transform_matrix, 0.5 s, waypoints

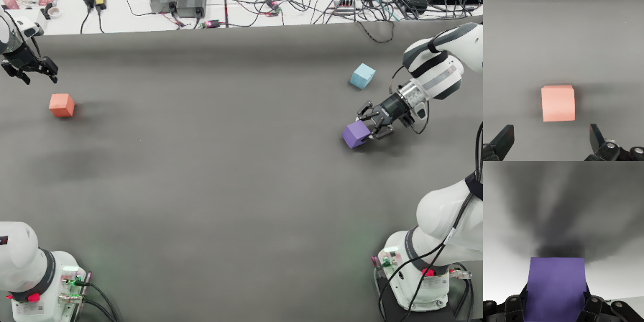R 418 -454 44, -31 75 -59, -93 -37 2, 55. L 612 610 158, 2 0 -100, 0 -100 0, 84. Camera -161 -17 1033, 45 -2 -89, -6 -100 0
right matrix: 0.205 -0.928 -0.312 0.418 -0.551 -0.373 0.746 -0.454 -0.809 0.019 -0.588 0.044; gripper: 0.055
left matrix: 1.000 -0.001 0.017 0.612 -0.001 -1.000 -0.003 0.610 0.017 0.003 -1.000 0.158; gripper: 0.084

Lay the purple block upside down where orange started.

right matrix: 0.197 -0.937 -0.289 0.435 -0.539 -0.350 0.767 -0.452 -0.819 0.004 -0.574 0.034; gripper: 0.014
left matrix: 1.000 -0.001 0.017 0.612 -0.001 -1.000 -0.003 0.610 0.017 0.003 -1.000 0.159
